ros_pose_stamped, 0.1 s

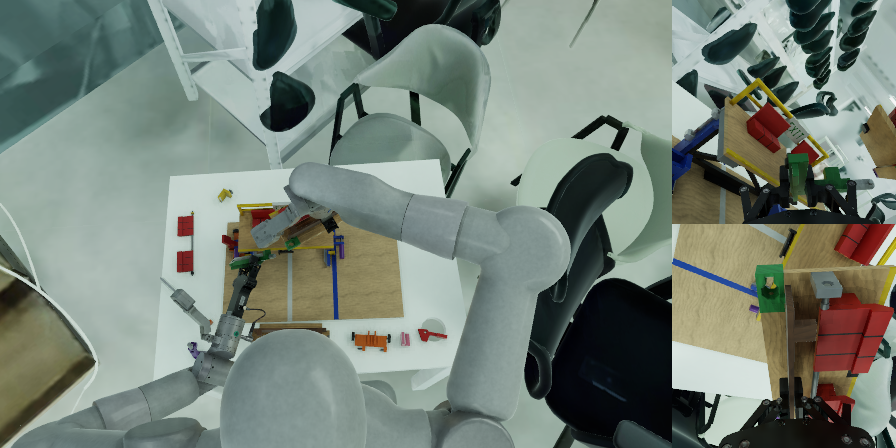R 465 -37 290, 23 -6 -97, 87 45 18, 4. L 418 140 172, 94 -32 7, -23 -51 83, 14. Camera 18 -35 1278, 40 -2 -92, -7 -100 -1
right_pose: {position: {x: 0.4646, y: -0.0374, z: 0.2897}, orientation: {x: 0.522, y: 0.845, z: 0.037, w: 0.113}}
right_gripper: {position: 0.0040}
left_pose: {position: {x: 0.4185, y: 0.1402, z: 0.1717}, orientation: {x: 0.648, y: 0.217, z: 0.580, w: 0.443}}
left_gripper: {position: 0.0136}

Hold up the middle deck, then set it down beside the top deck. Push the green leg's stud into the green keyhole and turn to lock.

right_pose: {position: {x: 0.4649, y: -0.0365, z: 0.2916}, orientation: {x: 0.522, y: 0.844, z: 0.038, w: 0.115}}
right_gripper: {position: 0.0000}
left_pose: {position: {x: 0.4171, y: 0.1178, z: 0.1713}, orientation: {x: 0.608, y: 0.290, z: 0.577, w: 0.462}}
left_gripper: {position: 0.0000}
